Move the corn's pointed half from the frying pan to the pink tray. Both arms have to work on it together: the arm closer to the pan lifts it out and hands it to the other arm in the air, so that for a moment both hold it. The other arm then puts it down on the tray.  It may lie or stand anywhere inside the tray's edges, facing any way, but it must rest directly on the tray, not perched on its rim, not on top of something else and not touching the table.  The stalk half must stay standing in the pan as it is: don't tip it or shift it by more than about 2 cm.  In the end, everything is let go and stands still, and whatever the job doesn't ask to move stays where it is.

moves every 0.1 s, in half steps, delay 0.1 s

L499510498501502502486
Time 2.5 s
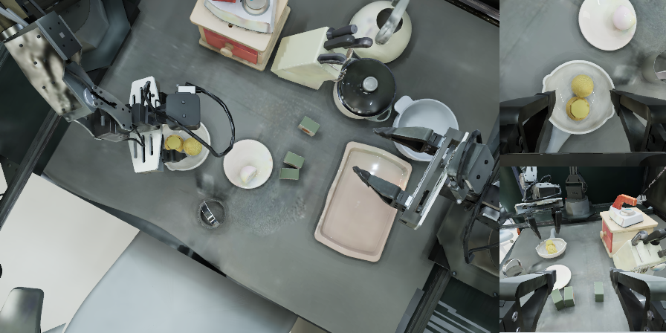C587 R544633262418535545449490415061 L470662270542590491492514599060

L499518498502502504486
L498520496500504504492
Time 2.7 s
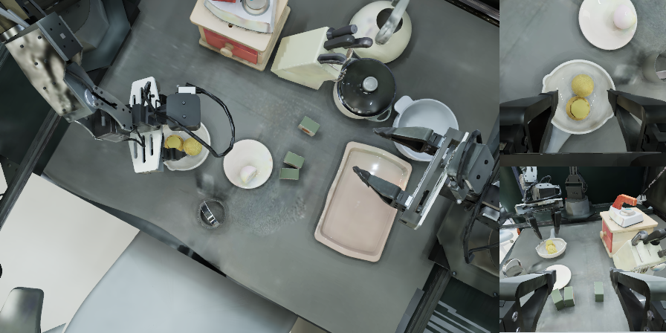C587 R544633262418535545449490415061 L469663270542590491492514599051

L500518496
L501516497
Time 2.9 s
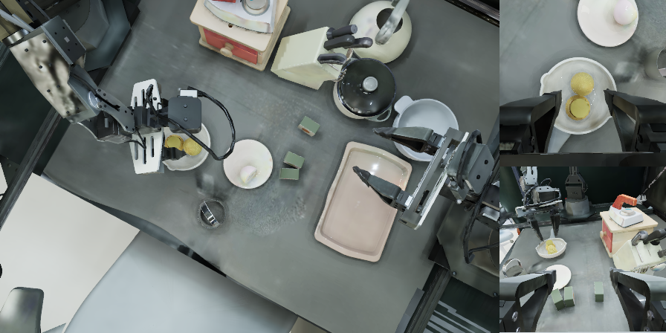C587 R544633262418535545449490415061 L469664270540591490493513599047

L502516499501502502500
L502516499
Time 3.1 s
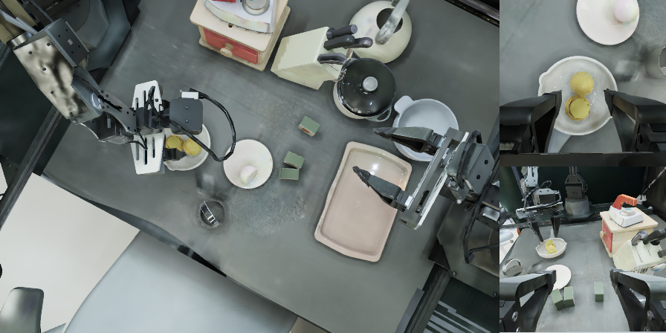C587 R544633262418535545449490415061 L469665269540591490494513599047

L504514498
L502508499
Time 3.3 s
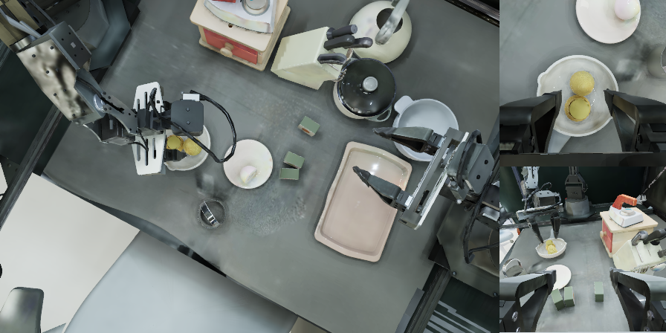C587 R544633262418535545449490415061 L469667269539591490495513599047

hold
hold
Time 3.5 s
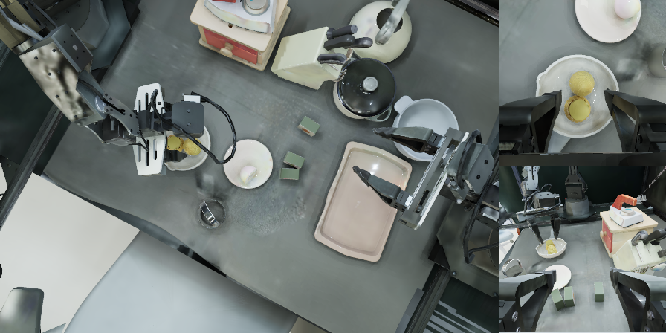C587 R544633262418535545449490415061 L469668269539591490495513599047

hold
L504516500499504507500
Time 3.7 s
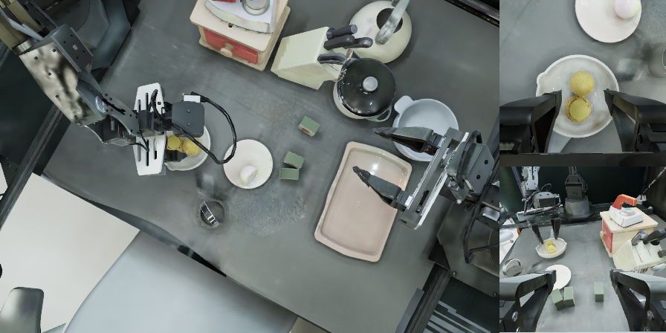C587 R544633262418535545449490415061 L469668269539591490495513599047

L506528499501508511500
L506532499502508512500
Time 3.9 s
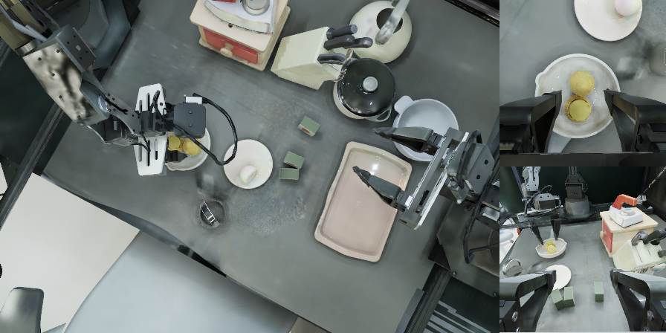C587 R544633262418535545449490415061 L469669269537592490497512599047

L506526495501508511500
L506518490499506507500
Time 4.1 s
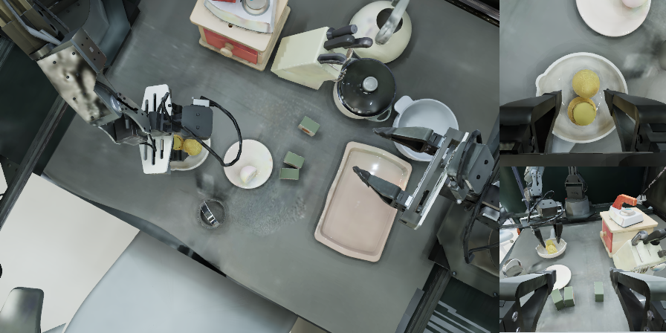C587 R544633262418535545449490415061 L469673270533594490499510599047

L508514489498504505500
L508510489497504504500
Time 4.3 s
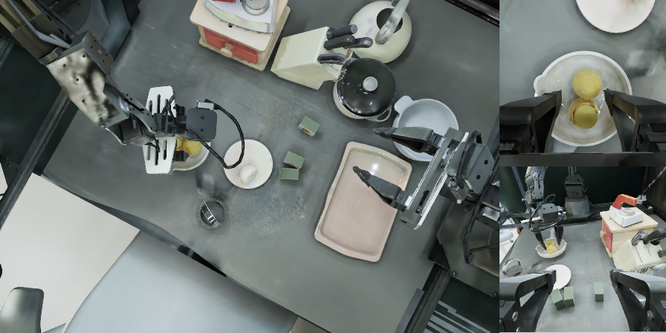C587 R544634262418535545449490415061 L469675270530595490501510600047

L508506489497504504500
L511506490
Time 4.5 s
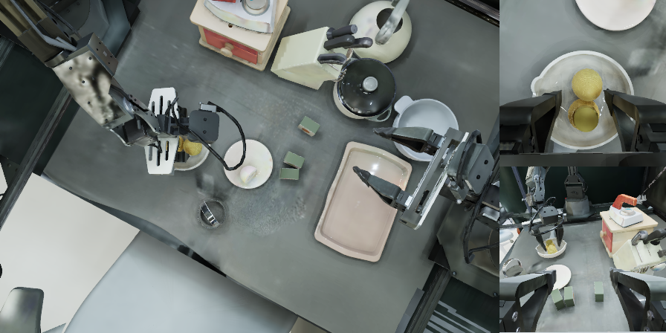C587 R544634262418535545449490415061 L469676270528595490502510600047

L510506493
L509504491
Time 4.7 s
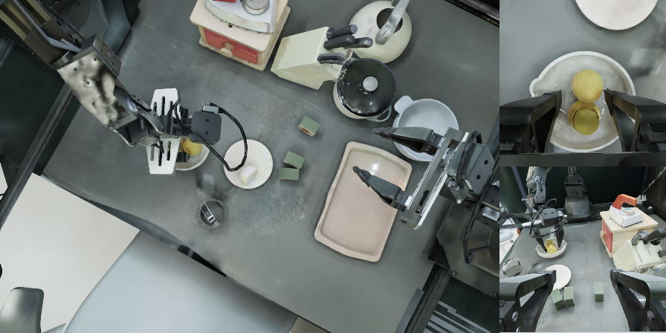C587 R544634262418535545449490415061 L469677270528596490502510600047

L509498491
L507496492
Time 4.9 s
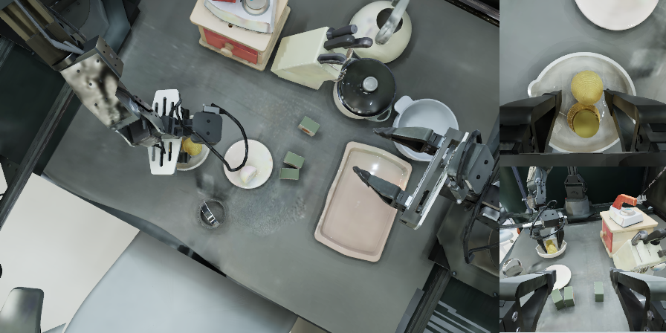C587 R544634262418535545449490415061 L470678269527596490502510599047

L507494492
L507494492
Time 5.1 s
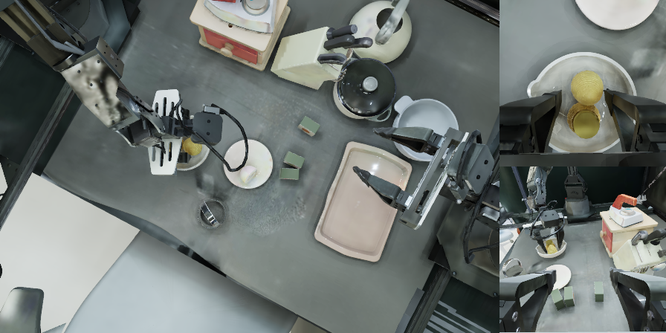C587 R544634262418535545449490415061 L470678269527596490502510599047

L507494492
L505494493
L504496495
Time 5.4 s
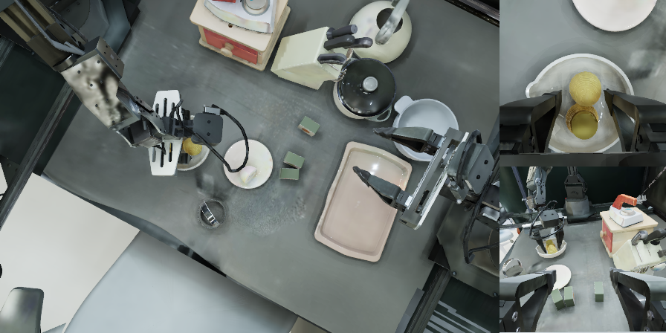C587 R544634262418535545449490415061 L470678269528595489502511599047

L504498498
hold
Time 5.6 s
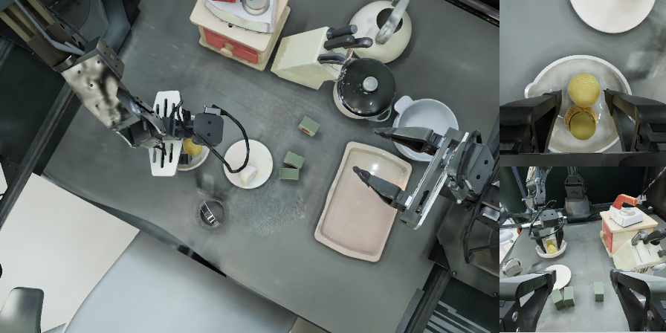C587 R544634262418535545449490415061 L470678269528595489502511599047

hold
hold
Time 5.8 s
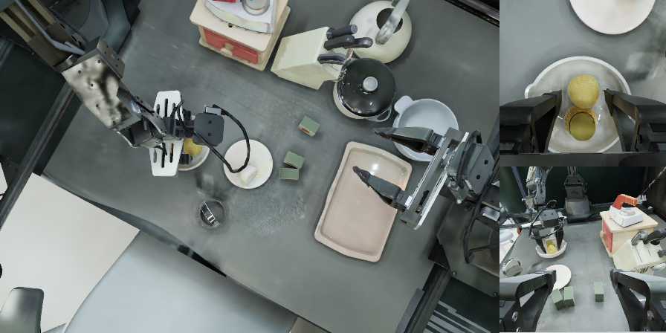C587 R544634262418535545449490415061 L471678269528595489502511599047

hold
L500500500500500500468
L498500501500500500468
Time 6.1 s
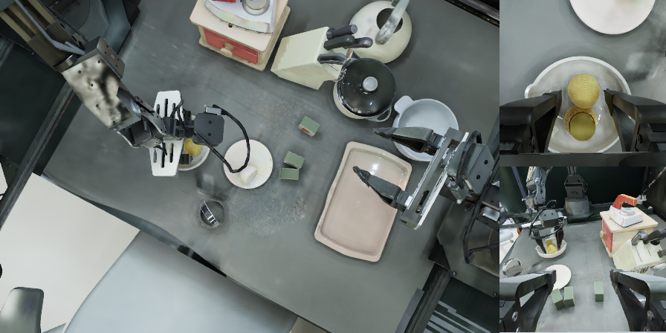C587 R544634262418535545449490415061 L471678269528595489502511599040

L498500501500500500481
L500500500500500500486
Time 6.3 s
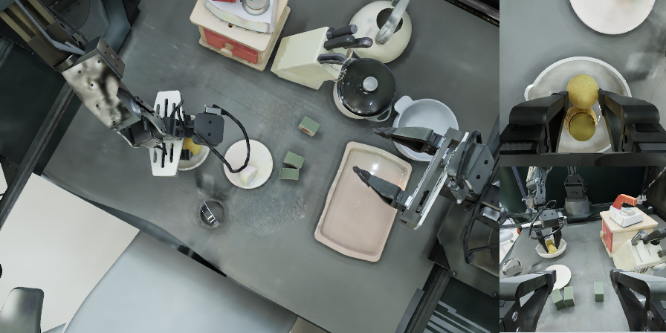C587 R544634262418535545449490415061 L471678269528595489502511599030

L500500500500500500486
L498500501500500500486
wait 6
L506484495497500499490
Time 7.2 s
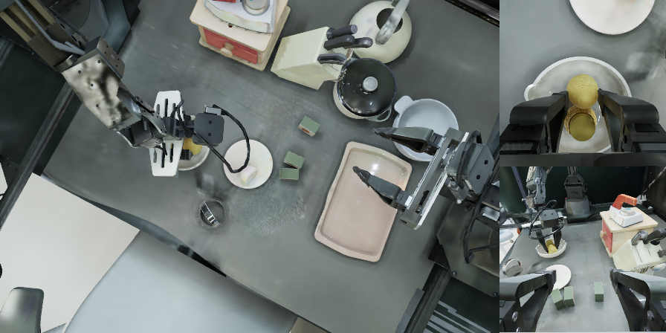C587 R544634262418535545449490415061 L471678268528595489502511599029

L512468489494500497490
L515448485493500495490
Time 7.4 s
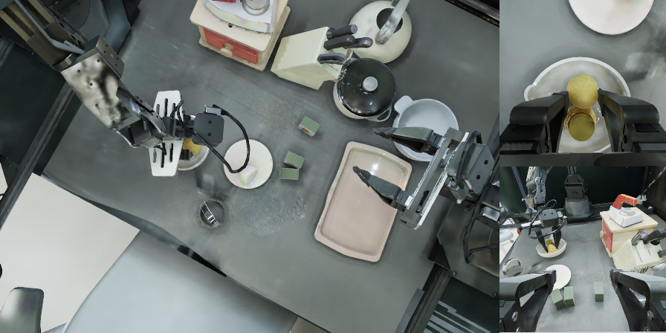C587 R544634262418535545449490415061 L471677268528595488503511599029

L516436487493498495490
R497500499 L518428491487488496490
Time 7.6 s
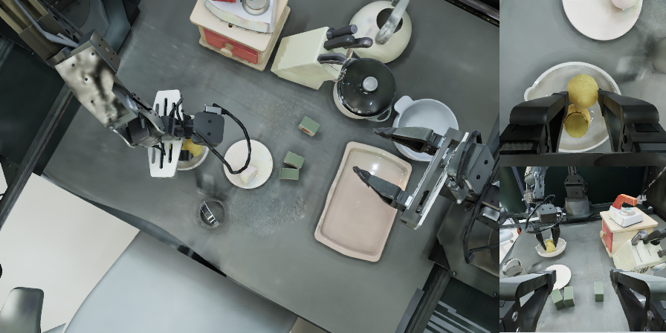C587 R544634262418535545449490415061 L472672267530594486503514599029

R496500500 L521428496480476497490
R492498497502498499500 L530428500475470495490
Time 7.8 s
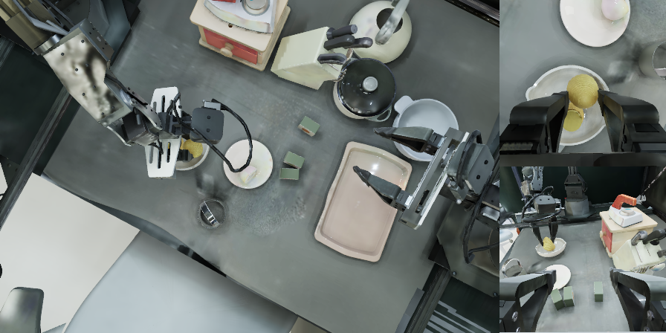C587 R544634262418535545449490415061 L473666266532593483500518598029

R487496496503496501500 L537430501473466496490
R481494494504494503500 L546434501473466496490
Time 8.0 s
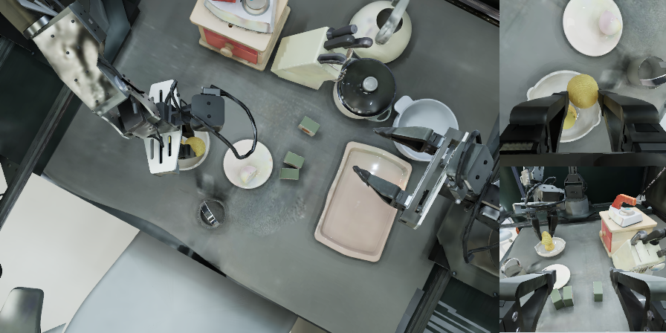C587 R544634262418535545449491415061 L475660267535592479491525596029

R477492494504492503500 L547436500473466496490
R470490495505492502500 L553444502473466496490
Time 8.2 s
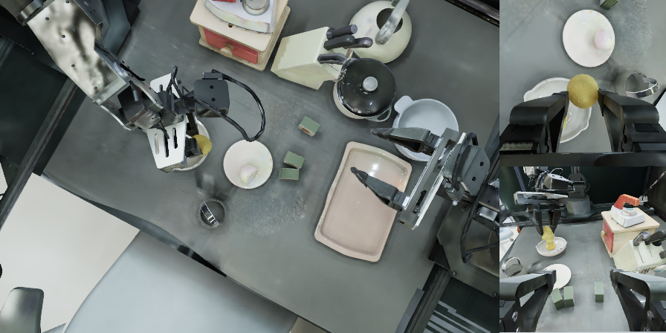C587 R543634262417535544450492414061 L479655267538589476482533593029

R466488495508492503500 L556446500471466497490
R460486496509490504500 L561448500471466497490
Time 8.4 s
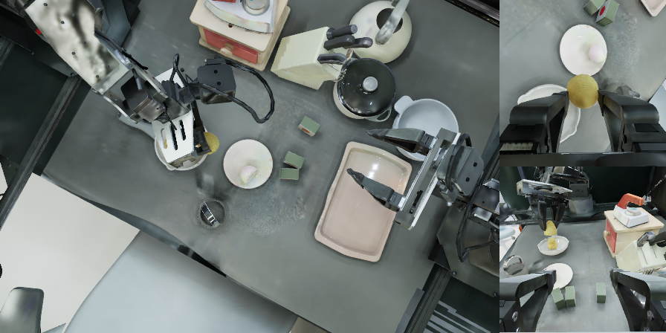C587 R542635262417535543452493413061 L483650267541587473473540587029

R456486498509490504500 L564450501471466497490
R453486500509490504500 L568454501470466495490
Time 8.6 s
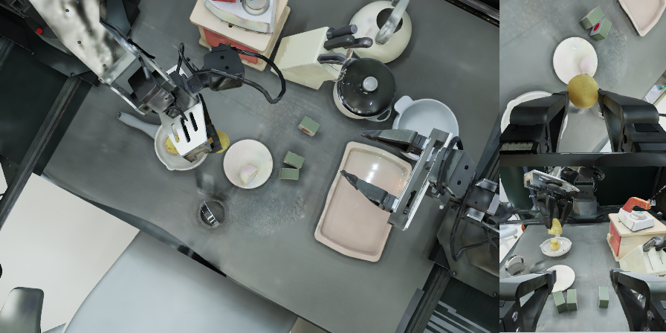C587 R539635261415534542454495411061 L488647268545584471464547581029

R448486500509490504500 L569458498470468495490
R445490502509490504500 L573462498469468496490
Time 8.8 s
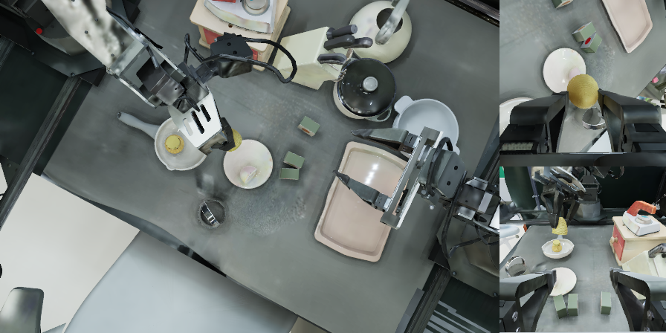C587 R536635261414533540457497410061 L493643268549581468457555572029

R442492505509492504500 L574466495469470496490
R441494508506494503500 L577472496470472498490
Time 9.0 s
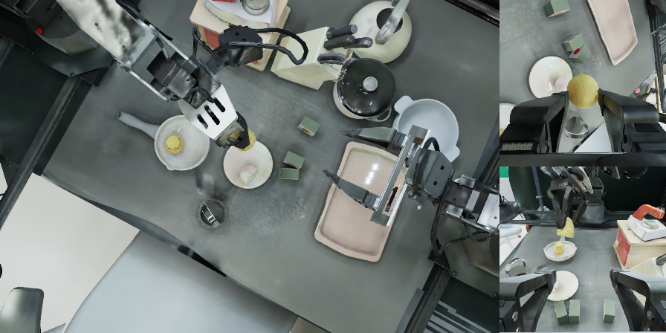C587 R531635262413532539459499409061 L499640268553577466451561562029

R444494509503496505500 L573476494471474497490
R454494508 L558482495478480498490
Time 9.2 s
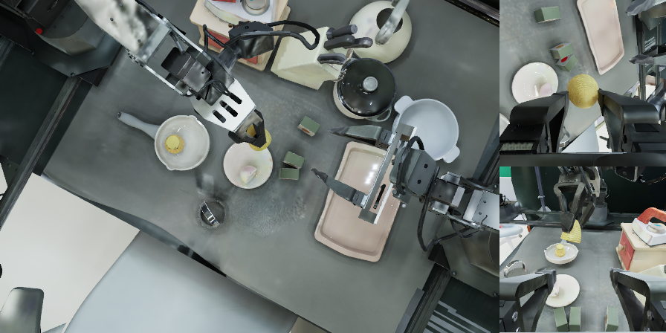C587 R527636262413531538460500408061 L505637267557574463447567552029

R463492508 L546488489486486498490
R471490506 L542492490490492498490
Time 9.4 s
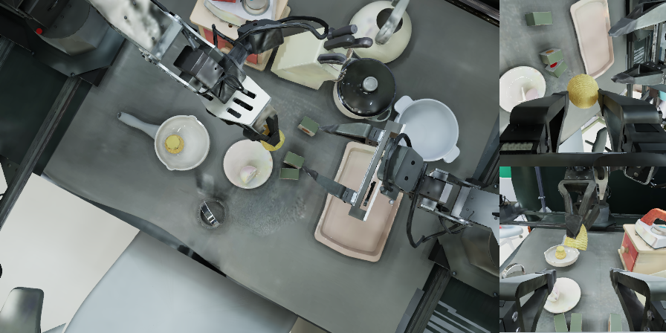C587 R524637263412531537461500408061 L510636267559571463444570545029

R476490506 L537492490492494497490
R478490505 L532494492492494497490
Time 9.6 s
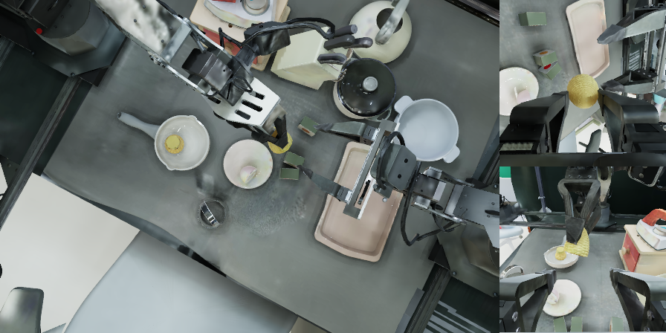C587 R522637264412531537461500408061 L513636266560570462443571541029

R479488504 L529492494495494498490
R481488503 L526492493495496498490
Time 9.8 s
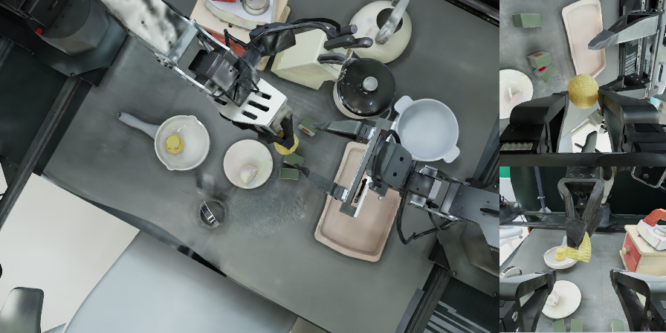C587 R521638264412531537461500408061 L515636266561569462443572539029

R482486500 L525494496495496498490
R482488500 L522494495
